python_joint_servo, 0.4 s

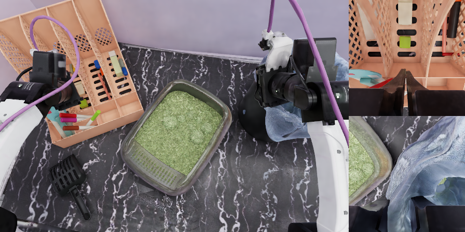R joints 11 131 145 -68 -8 -11, 518 -188 228, 54 24 -81, 43 -91 1, 18. L joints 3 113 94 -43 -15 -24, 460 360 121, 44 27 -85, 52 -86 0, 0. Camera 229 2 775, 33 5 -94, 15 -99 0
right.servo_j([0.187, 2.293, 2.534, -1.194, -0.143, -0.199])
right.gripper.move(0.018)
left.servo_j([0.057, 1.969, 1.648, -0.754, -0.253, -0.423])
left.gripper.move(0.000)

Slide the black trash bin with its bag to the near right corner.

right.servo_j([0.186, 2.311, 2.568, -1.227, -0.151, -0.184])
right.gripper.move(0.000)
